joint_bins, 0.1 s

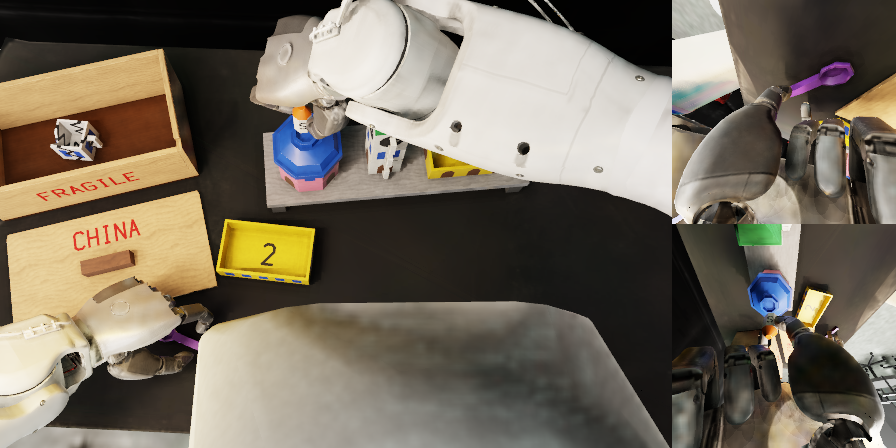R joints 111 -11 -22 78 -104 18 9, 484 96 202, 18 -6 -98, -61 -79 -6, 19, tips -51 -77 198, -49 -104 198, -28 -75 100, -8 -78 93, 10 -86 82. L joints 58 -88 -13 117 -115 -18 6, 229 234 29, -11 -33 -94, 95 -32 0, 25, tips -46 79 194, -45 114 195, -26 77 97, -6 79 93, 13 86 84. Camera 175 37 783, 30 2 -96, 6 -100 0

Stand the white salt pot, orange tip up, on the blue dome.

124 129 126 126 126 125 127 0 128 128 128 128 128 128 128 128 128 128 128 128 128 128 128 128 128 128 128 128 128 128 65 128 128 128 128 128 128 128 128 128 128 128 128 128 128 128
